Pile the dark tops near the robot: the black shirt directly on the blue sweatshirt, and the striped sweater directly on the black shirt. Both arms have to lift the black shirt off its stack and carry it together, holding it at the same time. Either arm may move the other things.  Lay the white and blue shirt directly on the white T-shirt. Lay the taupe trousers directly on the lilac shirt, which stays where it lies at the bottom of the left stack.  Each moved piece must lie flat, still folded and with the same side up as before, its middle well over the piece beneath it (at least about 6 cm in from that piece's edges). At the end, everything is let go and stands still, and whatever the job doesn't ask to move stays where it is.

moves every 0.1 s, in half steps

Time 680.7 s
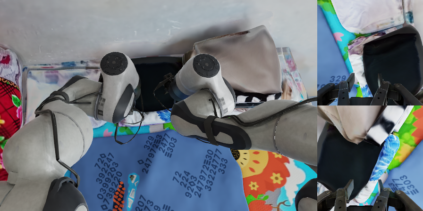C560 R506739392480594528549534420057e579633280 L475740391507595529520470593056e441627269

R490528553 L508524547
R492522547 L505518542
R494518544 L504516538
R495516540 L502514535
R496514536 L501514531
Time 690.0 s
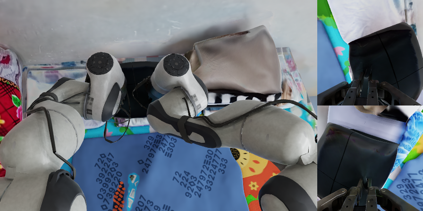C560 R490746396481595526553532422015e568645286 L461745394504596528519472594015e439630272

R505484495499506504490 L501486488
R503488497 L498492489
R502494498 L498498491
L499502496
R503502507 L498504498
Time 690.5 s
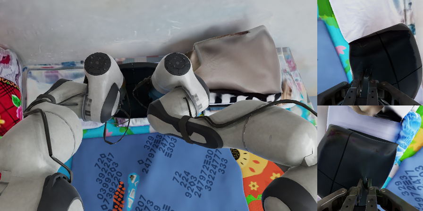C560 R490743394481595526551532420015e568643284 L462742392505596529519471594015e439628270

R500504508 L498504502
R500502510 L498504502
R500502510 L498504502
R500500510 L498504502
R498500508 L498504502
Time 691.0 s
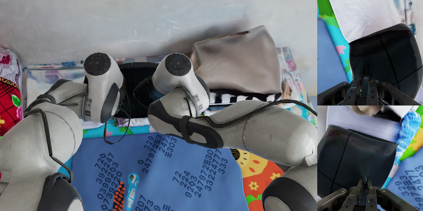C560 R490744394481595526551532420015e569643284 L462742392505596529518471594015e439628270

R499490506 L498494500
R499478504502500498490 L498484498
R500452498 L498458491502500498490
R500426490505500497490 L500432484
R503394476505500495490 L501400469505502497490
R505374460506502493490 L502378455505504497490
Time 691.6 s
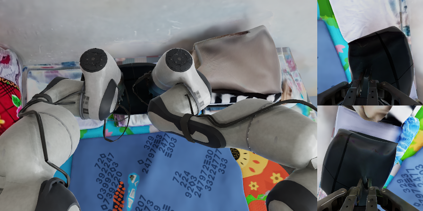C560 R490734395481594529550535421015e569638281 L462734392507595531516468593015e439624265

R507364440506502493490 L506368438505506497490
R508364428506502493490 L506366426506506499490
R514392417503504495490 L512394417502510502490
R520422410499506494490 L519420412497512503490
R527472406491508494490 L526468410489516502490
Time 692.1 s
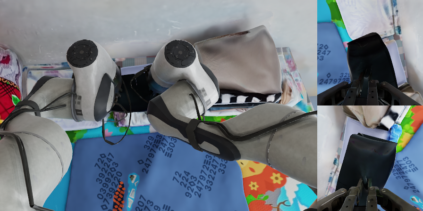C560 R492713383484593532547536419016e572625269 L463714382509594533518466592015e440614250

R529506404487510495490 L530506412485518501490
R524518429488506497490 L521520435487514501490
R520534437488504497490 L518536438485512501490
R518542438486504497490 L518542438485510503490
R518548436486504499490 L518544436483510502490
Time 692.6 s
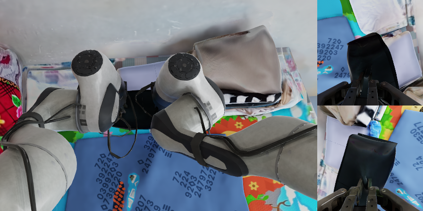C560 R496719369486596523542527414016e574619262 L468720369511597524523474594015e442612245

R516546428486502499490 L516542426485510501490
R515542421490500498490 L514540419487508501490
R518538420491498496490 L510536418489506502490
R516542409490498498490 L508538408489506502490
R518550401490496498490 L509544402489506502490
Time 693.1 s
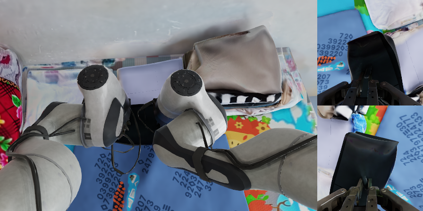C560 R498726357486597517541522411016e575617257 L470727357511598516525481595015e443610241

R516552407490496498490 L508546408492506500490
R516552407492496498490 L508544408494506501490
R516550409492498498490 L507540411496504501490
R511540421494498499490 L505528421498504502490
R509534420494496499490 L501524420498504502490
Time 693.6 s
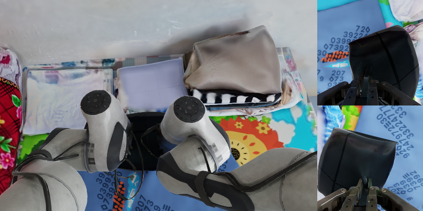C560 R500736340487599511541515410016e576614252 L471736340512599509525488596015e445609235

R503526421496496501490 L502522418498504502490
R503518429 L502516427500506502490
R504524427500496500490 L504522425500506502490
R504532425 L505528423502506502490
R504528435500494498490 L506524436502506502490
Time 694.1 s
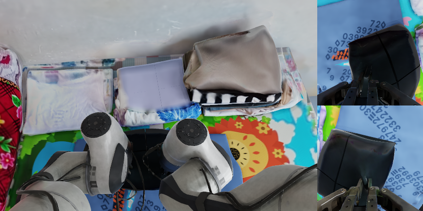C560 R501743326486599508540513409016e576612248 L471744326512599506524492597015e447608230

R504538437 L506534436503506503490
R502542443 L507538442504506501490
R502536455 L506530454506508501490
R500538463 L504532462504508501490
R496538471 L504532472504506501490
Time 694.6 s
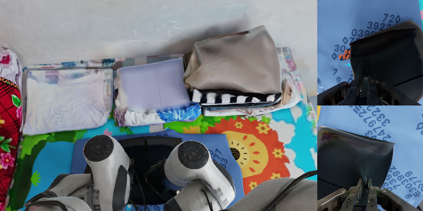C560 R502751316486599507541512410016e575612247 L472752316511599506525492596015e448608229

R495538478 L503532478504506501490
R495536485 L503530484504506501490
R496536491 L505530489
R499534496 L505528495
R500532498501496496490 L507528497
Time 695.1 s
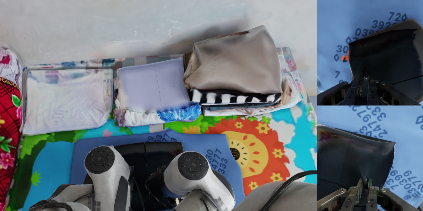C560 R501755313485599508540513409016e574613248 L471756313510599507525491596015e448608229

R504534499501494496490 L508528500
R505534497501494496490 L509528498
R507534497499494496490 L509530498
R507536497499494496490 L507530497
R507532497499494494521 L507526497498504500521
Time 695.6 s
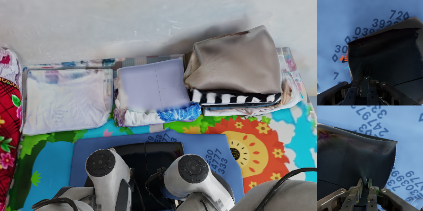C560 R500758313484598509540515409016e573614250 L472759313510599508525490596015e448608232

R509528496499494494521 L504520499498504500521
R509526496497494493521 L504516499500504500521
R505520497499490494512 L505512505500506500512
R492516492499486496500 L511504515502506498500
R484514488501484496500 L514502521504506499500
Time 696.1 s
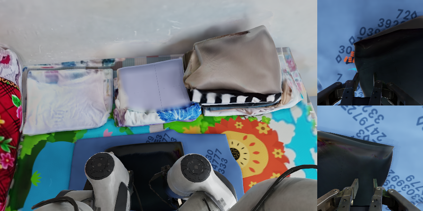C560 R503760314486599509537514408037e573614251 L471761310510599506524492597035e448608233

R484512488499486496500 L514500521504506499500
R485508493498488498500 L514502520502506498500
R488504499500492500500 L513502515500506498500
R493500505 L508504510
R497498503 L501504504
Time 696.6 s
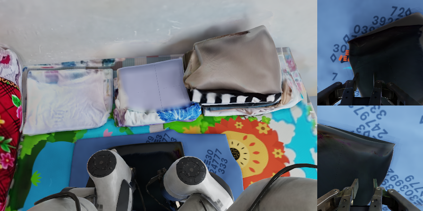C560 R501761312486599508542513410037e572615252 L473761313511599507526490596035e447609235

hold
L496500499
L498496498
L498496498
L498496498
L498496498
L498496498
L498496498
L498496498
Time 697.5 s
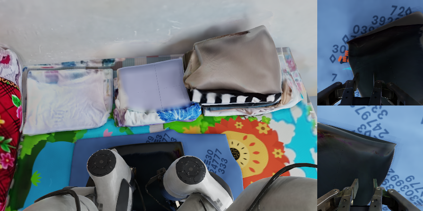C560 R501761313486599508543513411037e572615252 L473762313511599506527491596035e447609236

L498496498
L498496498
L498496498
L498496498
L498496498
L498496498
L498496498
L498496498
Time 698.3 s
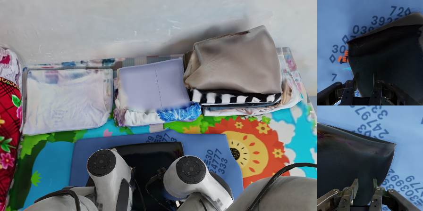C560 R501761313486599508543513411037e572615252 L473761313511599507527490596035e447609236

L499498496
L499500496
L499500496
hold
hold
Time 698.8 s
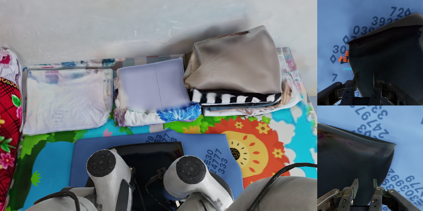C560 R501761313486599508543513411037e572615252 L472761313511599507527490596035e447609235

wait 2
R502490500 L500492498
R502480498 L500482498
R500460510 L500464510
R499444522 L501448523
R499430553 L501436553
R497426579 L500430582
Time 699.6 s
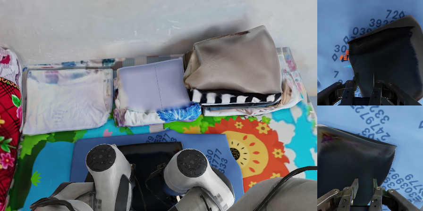C560 R502756315486599508543513411037e574614249 L473756314511599507528491596035e448608230

R501436597 L505444599502494500500
R504452603 L507462608502488500500
R506468602 L511480607502486500500
R515478600 L524498606502482500507
R517486598 L534510608502478500507
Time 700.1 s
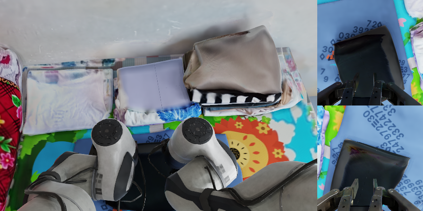C560 R506744332487599509543514411037e577613250 L474744331507599513522486597038e447608232

R521492601 L543516610502474498506
R525496602 L551520612504472499505
R527496602 L557520613504470499500
R529496603 L559520613506468499505
R516502577 L546524588502478498500
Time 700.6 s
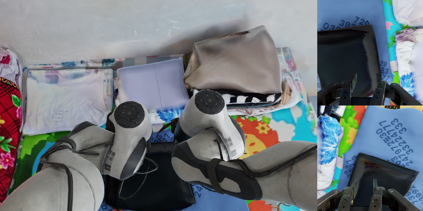C560 R512740347487599509543514411037e579614254 L481741345502598519507481598047e447611242

R521500574498504502500 L540528587502480498500
R529500574498508502500 L535530590502478500500
R538496578500508500500 L536530598504476501500
R554494580500512500500 L537538602503480503505
R565492576502516500500 L534548604502484500505
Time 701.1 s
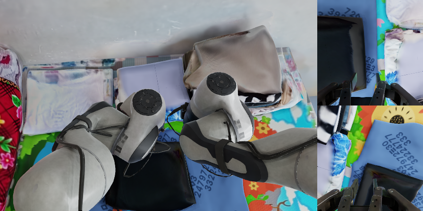C560 R522736359488599511539514409037e580616258 L489741359499597524493476597049e449616252

R570494571502518498500 L529558603500486502505
R574494563504520499506 L518568602498490500500
R577490558504520499506 L511576601498492502500
R580488555507522497506 L507580600
R558490542504518499500 L503570579
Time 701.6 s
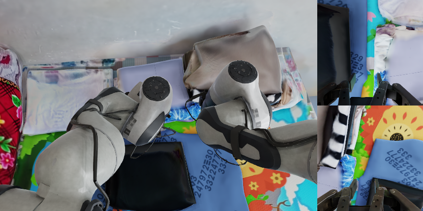C560 R535734367490599514530516406043e583616259 L492745371497597525489475596052e452623262

R561486540507520497500 L504566573
R565482541507522497500 L503564568
R578478548509524498500 L503562570
R563482540507520497500 L500556557
R568482544509520496505 L499556549
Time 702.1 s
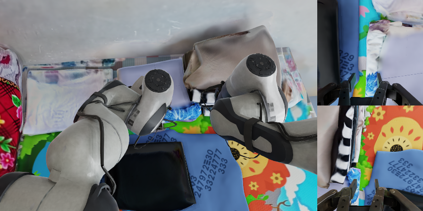C560 R547731373492598517520518404043e585615258 L493750380497597525487475596052e453629270

R570482544509522496505 L499554543
R581480551509524496505 L497552540
R564484543509518496500 L497546534
R570484544510520494500 L496544528
R574482547510520494500 L495542523
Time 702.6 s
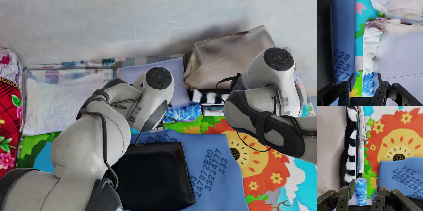C560 R560727379494598520509521403048e587615258 L494752384497597525487475596052e454633273

R585480552510524492500 L494540519
R568484544510518494500 L494540519
R571488550510518494505 L492540519
R572490555510518494505 L494538517
R575492560510518494500 L497532512
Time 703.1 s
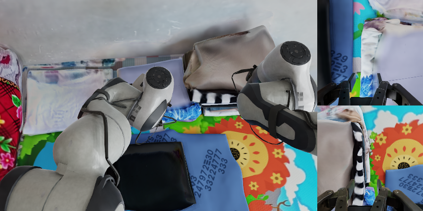C560 R571724384497597524500524403053e589615258 L493755385496597524487475596052e454634275

R576504574508516493500 L501522506
R570516583508514493500 L502508502
R561526587506512493500
R543530573503508495500 L499490496
R534532571503504495500 L497490495
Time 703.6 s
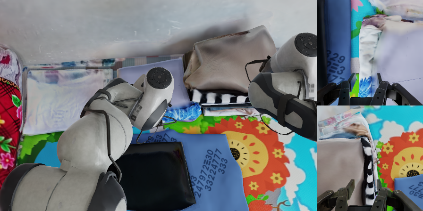C560 R583723392500596527493527404053e591617262 L493758387497597524488476596052e455637277

R529532566501502494500 L497492493
R527528561501502494500 L496494491
R526526557501500494500 L496494491
R526526551501500494500 L496494491
R521524544 L496494491
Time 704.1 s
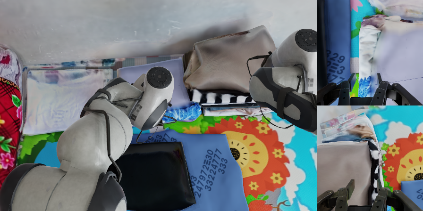C560 R585725398500596527492527404053e592620267 L493758387497597524488476596052e455637277

R520524541 L496496491
R520522539 L498500491
R522522540 L497502493
R520522537 L499502496
R517522533
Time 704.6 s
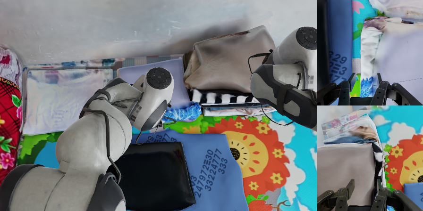C560 R587726401500596528492528404053e592622270 L493757386496597523488476596052e454636276

R514522530
R511520525
R511518523
R511518523
R511518523
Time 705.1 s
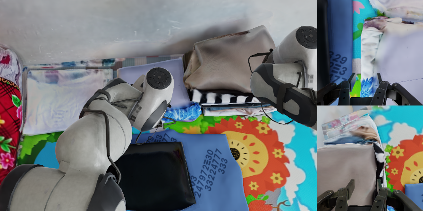C560 R587726402500596528492528404053e592623271 L493757386496597523488476596052e454636276

R510516521 L502500502
R507514516
R502508509
hold
R498494500
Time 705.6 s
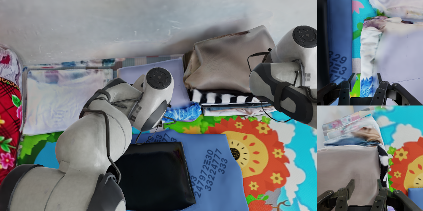C560 R589729405502596527494527404053e592625274 L493757386496597524488476596052e454636276

R499492496
R499494494
R502496492
R502496492
R502496492
R500496492
R500496492
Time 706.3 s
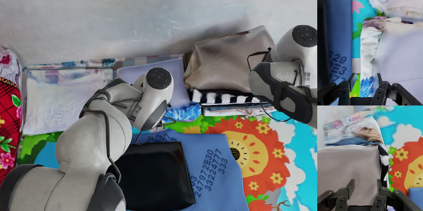C560 R589729405502596528493528404053e592625274 L493757386496597524488476596052e454636276

R500496492
R499498494
R499500494
R499502494
R499502496
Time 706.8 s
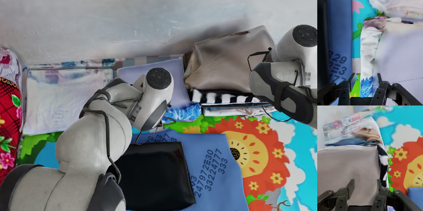C560 R589729405502596527493527404053e592625273 L493757386496597524488476596052e454636276

hold
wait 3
L504506501
L506512501
L508516502
L512522503
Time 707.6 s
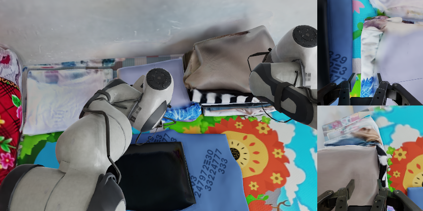C560 R589729404502596527493527404053e592625273 L493758386496597524488476596052e454636276

L514524503
L516528503500502500500
L513528505
L511528506
L508526508
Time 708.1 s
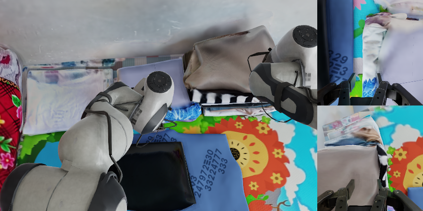C560 R589729404502596527493527404053e592625273 L494761385497597523488477597052e455638277

L506526510
L506526510
L506526510
L508526510
L508526510
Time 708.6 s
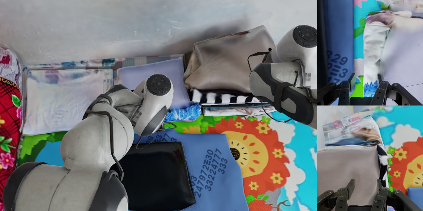C560 R589728405502596527493528404053e592625273 L494764385498597523488477597052e455639278

L508526512
L506528510
L506534510
L506538510
L500500500500500500500
